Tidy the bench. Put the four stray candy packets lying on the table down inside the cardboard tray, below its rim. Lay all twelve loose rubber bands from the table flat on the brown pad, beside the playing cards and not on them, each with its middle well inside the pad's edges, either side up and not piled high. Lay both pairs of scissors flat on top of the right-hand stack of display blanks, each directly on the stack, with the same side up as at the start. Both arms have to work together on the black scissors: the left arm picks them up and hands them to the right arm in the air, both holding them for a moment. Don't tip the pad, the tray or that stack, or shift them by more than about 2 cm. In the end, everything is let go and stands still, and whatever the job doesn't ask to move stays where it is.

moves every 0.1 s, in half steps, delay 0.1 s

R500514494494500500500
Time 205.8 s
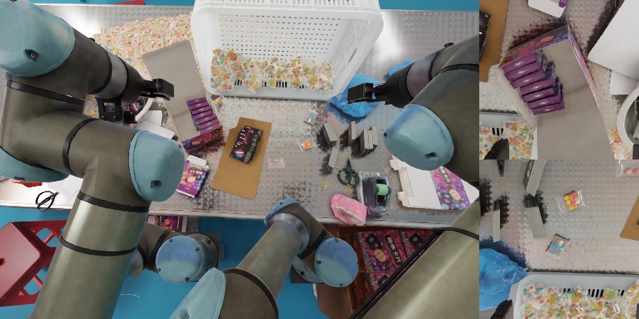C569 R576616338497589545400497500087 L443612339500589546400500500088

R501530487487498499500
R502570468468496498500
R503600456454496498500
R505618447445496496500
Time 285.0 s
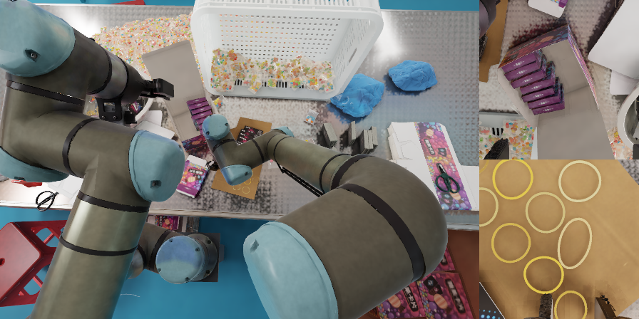C569 R482712329500600500415500447033 L443612339500589546400500500088

hold
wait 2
R500482500
R502462499
R522446496500494500505
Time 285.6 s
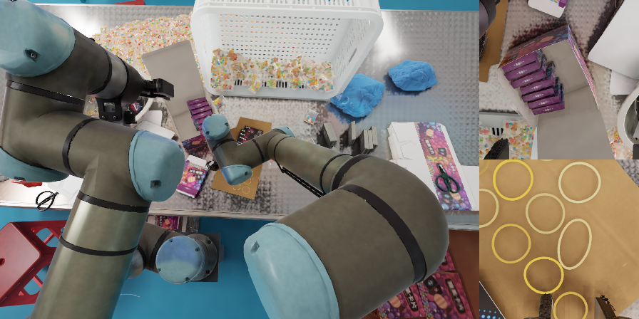C569 R482710329500600500415500447033 L443612339500589546400500500088

R542444493500488500505
R591464483500468500505
R625482474500452500500
R653498468500442500500
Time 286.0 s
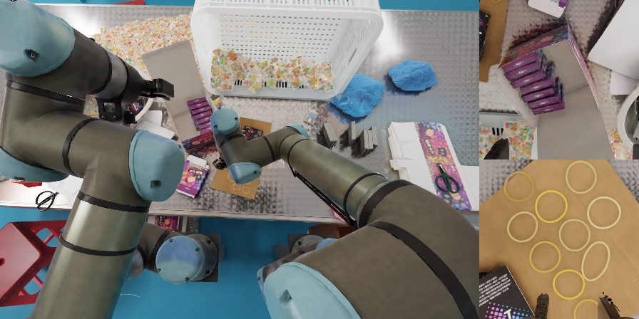C569 R496703326500600499426500433038 L443612339500589546400500500088

R652496471500444500500
R653498470500446500500
R655498468500446500500
R655498468501446502500
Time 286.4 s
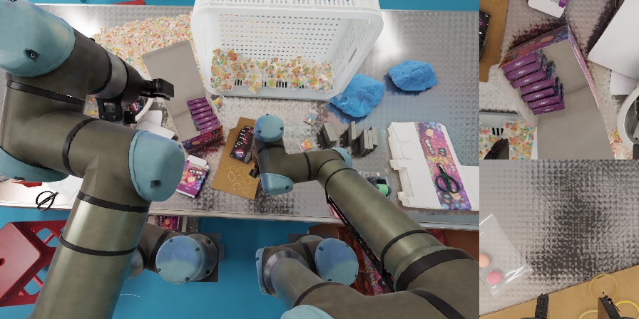C569 R524702320500600500453500412038 L443612339500589546400500500088

R655498468501446502500
R653498468500446500500
R655498468500446500500
R655498468500444500500
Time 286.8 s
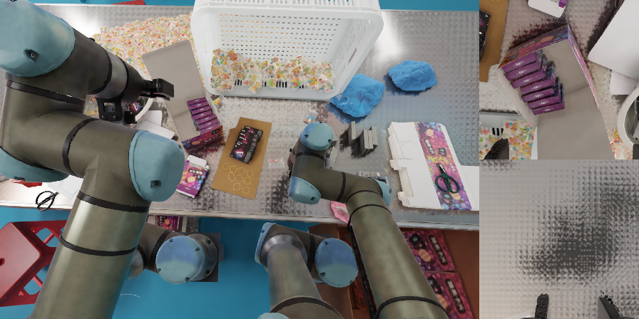C569 R553702315500600500486500401038 L443612339500589546400500500088

R655498468500444500500
R653500468500444500500
R652500467500446500500
R649500468500448500500
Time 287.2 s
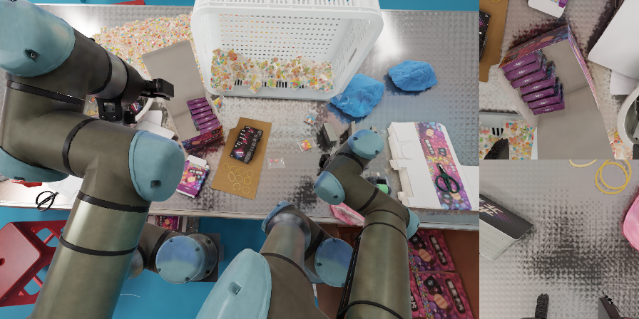C569 R581702309500600500522500402038 L443612339500589546400500500088

R643498471500450500500
R607498481500462500500
R575498485500474500500
R531498494500490500500
